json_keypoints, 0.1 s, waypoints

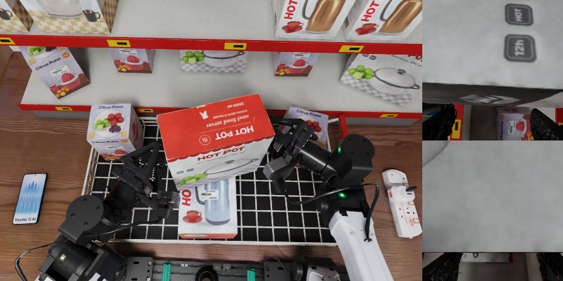R 307 -119 306, 58 81 -8, 8 4 100, 63. L 234 118 313, 87 -49 -6, -8 -2 -100, 62. Camera 21 4 864, 41 0 -91, 3 -100 1
{"right": {"points": [237.6, -215.8, 315.6, 304.1, -120.1, 265.2, 310.8, -117.2, 347.7]}, "left": {"points": [130.0, 177.4, 319.9, 230.8, 117.3, 271.8, 237.2, 118.8, 353.6]}}

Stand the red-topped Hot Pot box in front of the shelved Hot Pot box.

{"right": {"points": [231.5, -208.2, 319.3, 297.5, -112.0, 269.4, 304.9, -109.8, 351.5]}, "left": {"points": [128.8, 168.0, 318.9, 228.9, 107.6, 270.0, 235.9, 108.4, 351.5]}}
